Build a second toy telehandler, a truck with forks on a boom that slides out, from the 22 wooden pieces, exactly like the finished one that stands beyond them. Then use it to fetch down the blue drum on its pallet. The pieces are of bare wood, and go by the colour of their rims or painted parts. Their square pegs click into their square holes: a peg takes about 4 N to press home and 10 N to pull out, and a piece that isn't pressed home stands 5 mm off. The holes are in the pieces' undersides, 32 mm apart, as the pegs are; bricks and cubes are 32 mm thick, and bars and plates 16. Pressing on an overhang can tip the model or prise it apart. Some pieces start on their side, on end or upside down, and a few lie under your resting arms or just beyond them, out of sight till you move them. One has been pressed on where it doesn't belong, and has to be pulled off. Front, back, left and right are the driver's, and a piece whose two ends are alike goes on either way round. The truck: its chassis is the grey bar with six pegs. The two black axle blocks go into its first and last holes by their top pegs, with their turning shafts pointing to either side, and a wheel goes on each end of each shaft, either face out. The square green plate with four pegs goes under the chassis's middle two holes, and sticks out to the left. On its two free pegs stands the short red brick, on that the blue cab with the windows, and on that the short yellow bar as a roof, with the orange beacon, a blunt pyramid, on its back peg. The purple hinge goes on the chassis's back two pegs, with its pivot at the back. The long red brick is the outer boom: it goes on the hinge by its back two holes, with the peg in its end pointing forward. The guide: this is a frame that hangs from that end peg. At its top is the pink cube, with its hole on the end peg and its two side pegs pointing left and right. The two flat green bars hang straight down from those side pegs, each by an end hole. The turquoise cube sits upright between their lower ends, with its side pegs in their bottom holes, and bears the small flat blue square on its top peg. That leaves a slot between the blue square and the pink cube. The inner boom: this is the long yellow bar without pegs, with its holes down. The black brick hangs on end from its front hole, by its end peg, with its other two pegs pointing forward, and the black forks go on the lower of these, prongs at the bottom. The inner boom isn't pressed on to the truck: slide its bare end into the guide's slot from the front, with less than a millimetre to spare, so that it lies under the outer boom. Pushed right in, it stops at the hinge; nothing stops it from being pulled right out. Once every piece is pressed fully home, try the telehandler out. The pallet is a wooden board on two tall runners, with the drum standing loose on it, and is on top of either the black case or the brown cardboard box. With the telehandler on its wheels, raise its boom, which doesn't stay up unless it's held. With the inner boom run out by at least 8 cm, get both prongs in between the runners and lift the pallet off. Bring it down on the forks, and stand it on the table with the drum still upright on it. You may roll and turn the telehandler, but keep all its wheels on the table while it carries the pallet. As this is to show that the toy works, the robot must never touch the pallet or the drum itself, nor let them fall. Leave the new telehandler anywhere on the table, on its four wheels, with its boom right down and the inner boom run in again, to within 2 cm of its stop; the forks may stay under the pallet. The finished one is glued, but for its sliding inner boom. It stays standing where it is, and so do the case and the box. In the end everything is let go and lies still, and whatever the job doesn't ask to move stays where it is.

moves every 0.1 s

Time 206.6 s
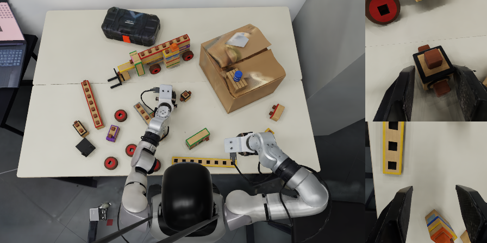C571 R544736310477596517490480598045e577677262 L477757375509550586599500489043e458720291

L500499500500500500514
hold
hold
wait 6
L499492496
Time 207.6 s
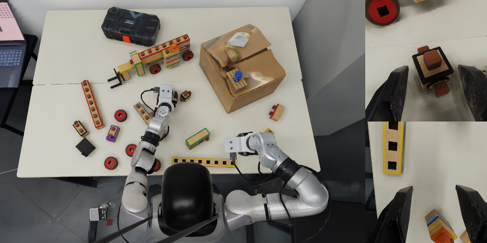C571 R544736310477596517490480598045e577677262 L478757375510550586599500489051e458720291

L499485491
L501480483500498499500
L504480478500495499500
L504488483500493499511
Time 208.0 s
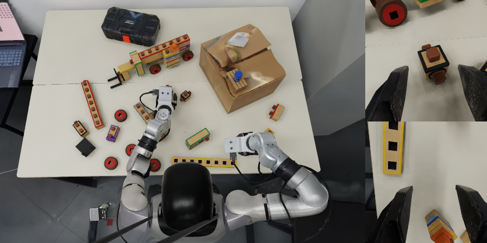C571 R544736310477596517490480598045e577677262 L477751369505550587600502493054e454724287

L503496490500492499511
L501505494500492498506
L501508494500492498500
L500507495500492499500
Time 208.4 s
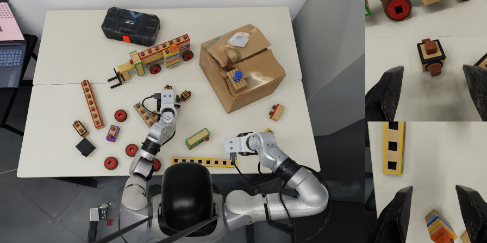C571 R544736310477596517490480598045e577677262 L478751367498550587600500502062e456726286

L500505497500494499500
L497504499500497500500
L497504499
L498504499
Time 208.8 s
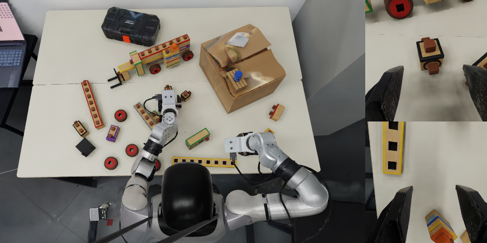C571 R544736310477596517490480598045e577677262 L478751366496549587600500505062e457727285

L498504499
L498503499
L499503499
L500502499
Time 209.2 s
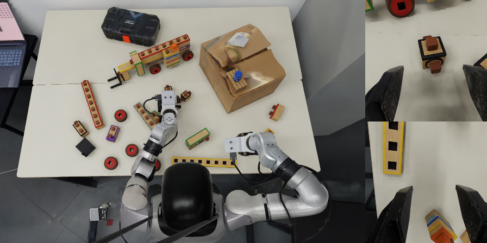C571 R544736310477596517490480598045e577677262 L478752366495550587600500506062e457727285

hold
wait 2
L500504507
L500509514
L499510518
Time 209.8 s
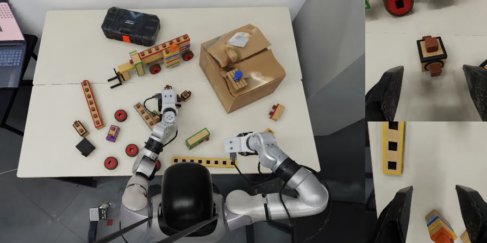C571 R544736310477596517490480598045e577677262 L478754369495550586600500506062e459725287

L498509517
L497508514
L497506511
L498504508
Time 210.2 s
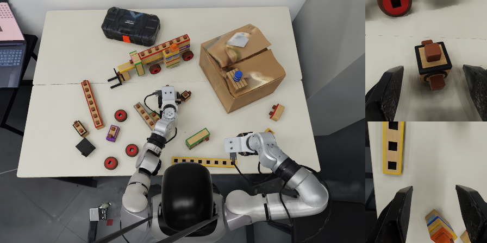C571 R544736310477596517490480598045e577677262 L478757373495550586600500506062e462721290

L499502507
L500500505500500501460
L499498503501500501460
L500497502501500501460
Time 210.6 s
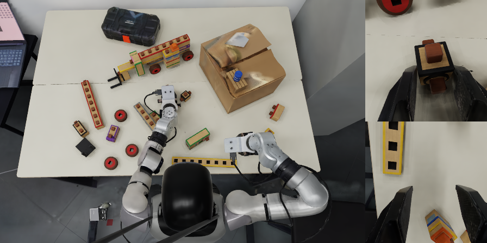C571 R544736310477596517490480598045e577677262 L477759374494551586600500507033e464719291

L501495502501500500467
L501496502501500500467
L502496502501501500467
L501486499
